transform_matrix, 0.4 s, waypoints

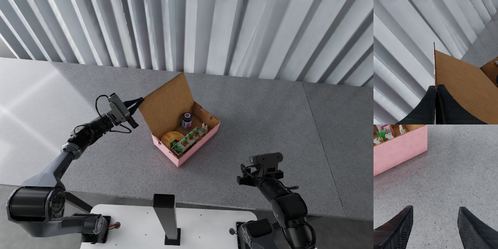R 182 -261 174, 74 15 -65, 19 -98 -1, 46. L 399 145 242, 74 -67 -1, -53 -58 -61, 3. Camera -100 -31 834, 56 -1 -83, 3 -100 3
right matrix: 0.643 0.195 0.741 0.182 0.124 -0.981 0.151 -0.261 0.756 -0.005 -0.655 0.174; gripper: 0.046
left matrix: -0.406 -0.533 0.743 0.399 -0.458 -0.585 -0.670 0.145 0.791 -0.612 -0.007 0.242; gripper: 0.003

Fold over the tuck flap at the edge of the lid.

right matrix: 0.644 0.191 0.740 0.182 0.121 -0.982 0.147 -0.260 0.755 -0.005 -0.656 0.174; gripper: 0.045
left matrix: -0.605 -0.275 0.747 0.385 -0.680 -0.308 -0.665 0.132 0.414 -0.910 -0.001 0.240; gripper: 0.000
